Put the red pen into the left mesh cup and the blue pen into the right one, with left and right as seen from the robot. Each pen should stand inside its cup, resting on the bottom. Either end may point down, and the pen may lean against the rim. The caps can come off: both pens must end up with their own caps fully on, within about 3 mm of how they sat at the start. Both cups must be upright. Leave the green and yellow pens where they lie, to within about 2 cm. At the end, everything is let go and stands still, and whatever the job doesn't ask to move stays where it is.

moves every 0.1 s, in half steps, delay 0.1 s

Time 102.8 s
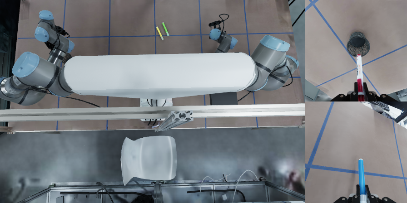C580 R636894456537584540590456509014 L321851399478589460587500451014

R716460351450490480490
R664466382461492487490
R698450334448492486490
R649460368460494490490
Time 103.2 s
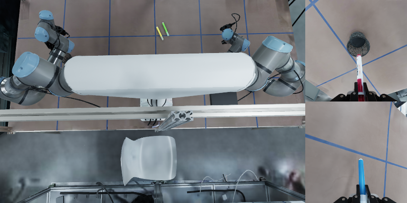C580 R659890441543587526585452520014 L321851399478589460587500451014

R675442319450492492490
R684426275440492497490
R648436309450494500490
R646422276444494504490
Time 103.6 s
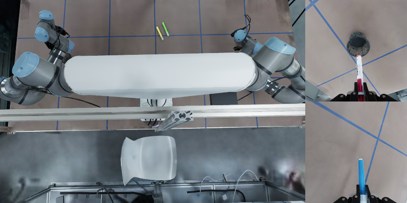C580 R681884421546589509583454533014 L321851399478589460587500450014

R600440332459496505490
R596428300454496512490
R586416276453498517490
R565430315462498516490
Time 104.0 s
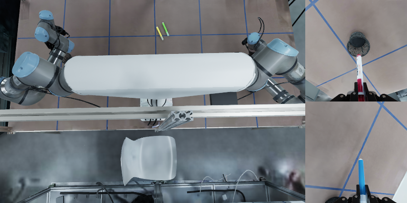C580 R694877400545589494582462542014 L321851399478589460587500451014

R552422298460498520490
R535418295461498524490
R521414289461500528490
R507416296464500529490
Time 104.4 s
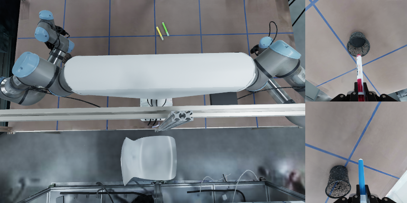C580 R703867373537590476584478549014 L321851399478589460587500451014

R493424319470502530490
R487436353476502525490
R485452395484502519490
R487468432489500513490
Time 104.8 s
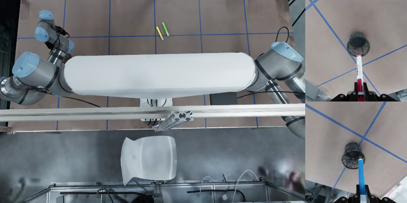C580 R703857351527589464586495551014 L321851399478589460587500451014

R492482462494500509490
R495490479
R497496490
R498498494
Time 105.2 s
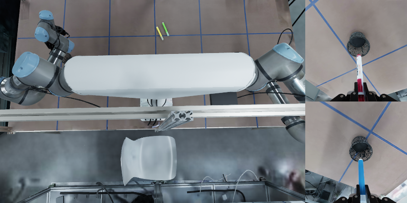C580 R702855344523589461586500551014 L321851399478589460587500451014

hold
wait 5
R500512503 L501512502
R499522506 L502522503
R499534506499500498490 L505534506
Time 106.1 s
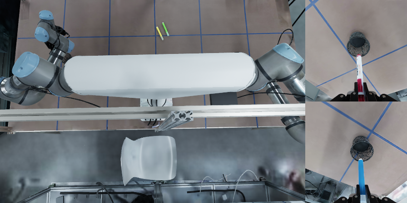C580 R702855344522590461586501551014 L321851399477589461587500451014

R499542506 L505542506498500501490
R499546508 L505548506
R497548510498500497490 L505550506
R497550510 L505550506497500502490
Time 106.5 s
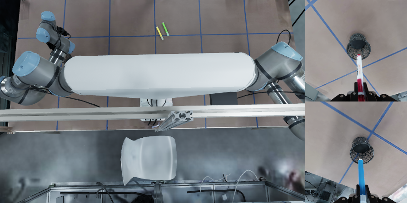C580 R702859344522589461586501551014 L321856400477589460587500451014

R497550510 L505550506
R497550510 L505550506
R497550510496500498490 L506550508
R497548510 L508550507
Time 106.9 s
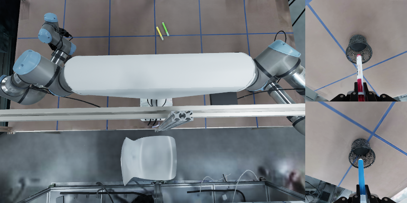C580 R701865345523589460586500551014 L322862401477588459587500451014

R497550510 L508550507497500500490
R497550510 L508550507
R497550510 L506550508
R497550510499500498490 L506550508
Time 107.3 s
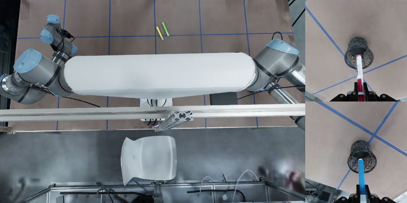C580 R701870346524588459586500551014 L322868401476588459587500451014

R497548510 L506548508498500501490
R499538508 L505538506
R498536507497500500490 L505534506
R498534507 L505532506
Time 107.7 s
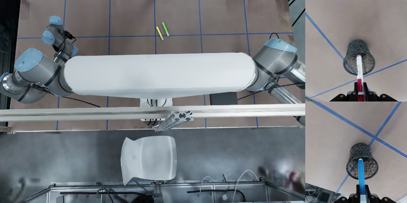C580 R701875347524588459586500551014 L323873402476588458587500451014

R498534507 L505532506
R498532507 L505532506498500501490
R498532507 L504532505
R498528507499500498490 L505530504
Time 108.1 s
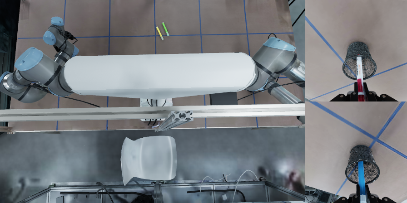C580 R701879348524587458586501551014 L323876403476587458587500451014

R498526507 L505526504
R499524506 L504524502
R499522506 L502522503
R499522506 L502520503
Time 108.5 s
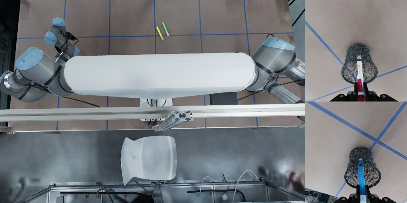C580 R700882348524587457586501550014 L324880404476587457587500451014

R499520506 L502518503
R498518504 L502516503
R498516504 L502514503
R500514503499500498490 L504514502498502501490
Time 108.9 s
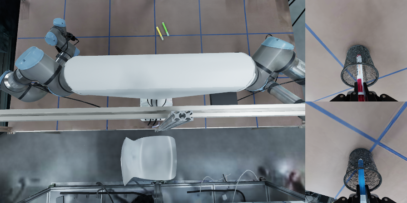C580 R700884349524587457586501550014 L324882404476587457587500451014

R500514503 L503512500
R500512503 L503512500
R501512504 L501510502
R501510504 L501510502
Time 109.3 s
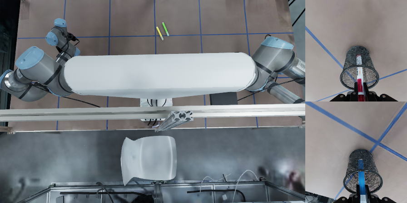C580 R700886349525587457586500550014 L324883404475587457587500450014

R499510506 L501510502
R498510504 L501510502
R498510504 L501510502
R500512503 L501510502
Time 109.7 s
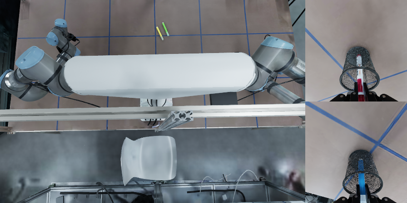C580 R700886349525587457586500550014 L324884404475587457587500450014

R500512503 L501510502
R500512503 L501508502
R500510503 L501508502
R500508503 L501506502
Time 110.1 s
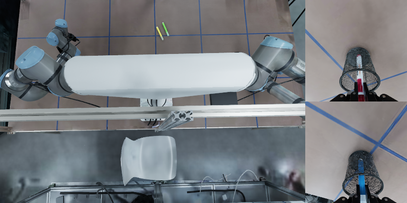C580 R700888349525587457586500550014 L324885404475587457587500450014

R500506503 L501506502
R500504503 L500504500
R500504503
hold
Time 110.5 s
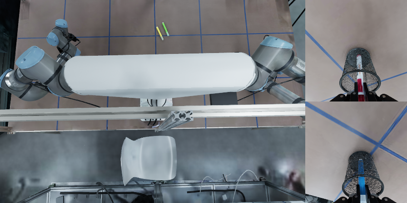C580 R700888349525587457586500550014 L324886405475587457587500450014

hold
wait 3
R500498500499500498514 L502500499500500500514
R500498500499500498511 L500498500500498500511
R500498500499500498511 L500498500500498500511
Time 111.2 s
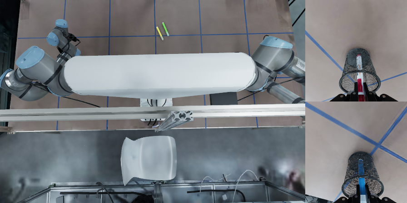C580 R700889350525587457586500550014 L325886405475587457587500450014

R498498501500500500511 L501498502500500500511
R497496502498500501511 L501496502500500500509
R497494502 L501494502
R493484508 L503484508
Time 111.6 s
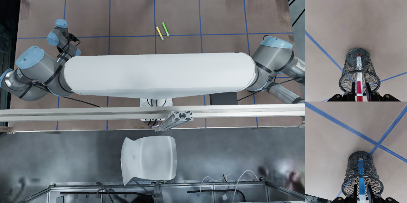C580 R700888350526586456586500550025 L325886404475587457587500450024

R491476512 L508474514
R489468516 L510464520
R487462519 L511458522
R487458522 L512456523
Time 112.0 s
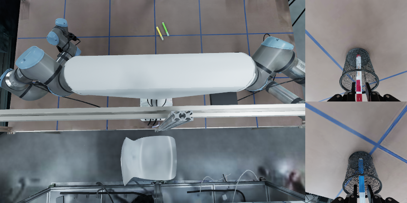C580 R700886351525586456586500550025 L325884405475587457587500450024

R487456522 L512454523
R489462518 L511458522
R489462518503500500540 L511458522500500500540
R489460518502500499540 L511458522500500500540
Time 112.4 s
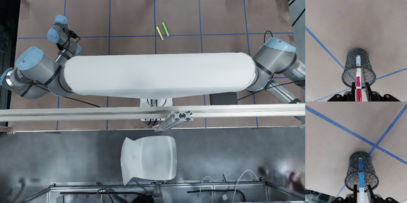C580 R698882353525586456586501550025 L327880408475587457587500450024

R488460521500500500540 L512456523500500500540
R487458522500500500540 L512454523500500500540
R487456522500500500540 L512454523500500500540
R487456522501500502538 L512454523500500500538
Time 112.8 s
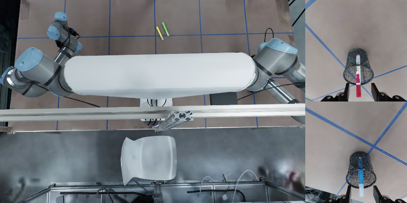C580 R697877355525586456586500550050 L328875410475586456587500450049

R489462518501500502523 L511460522500500500524
R492472513501500502524 L507470517500500500523
R496484508500500500519 L506480511500500500518
R498490504500500500507 L502486506500500500506
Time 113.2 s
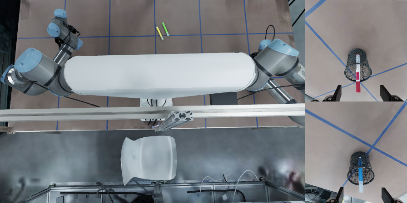C580 R695872358525586456586500550081 L329870412475586456587500451081

R500496503 L501492504
L500494503
L500496503
hold
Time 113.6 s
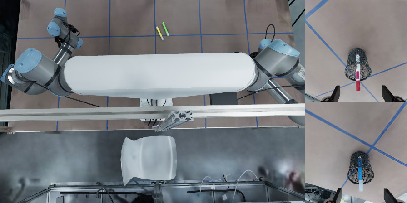C580 R695871358525586456586500550088 L330869413475586456587500451087

hold
hold
hold
hold
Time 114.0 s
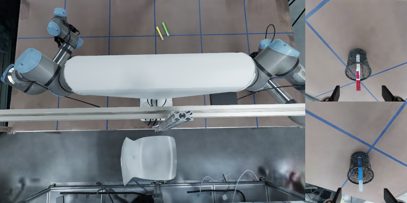C580 R695871358525586456586500550088 L330869413475586456587500451087

hold
hold
hold
hold
